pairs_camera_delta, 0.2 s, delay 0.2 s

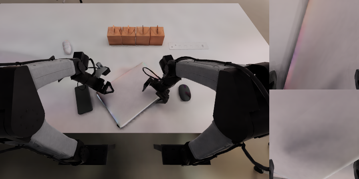R 88 33 592, -46 50 73, 74 67 0, 97. L -162 -10 609, 47 30 83, 77 31 -55, 98. Camera 583, 0 -43 -90

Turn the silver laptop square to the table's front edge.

R: position x=-8 y=-34 z=+6 rotation rx=+7.6 ry=-2.2 rz=-0.6 grip=+1 | L: position x=+13 y=+34 z=-18 rotation rx=-9.8 ry=+2.8 rz=-2.3
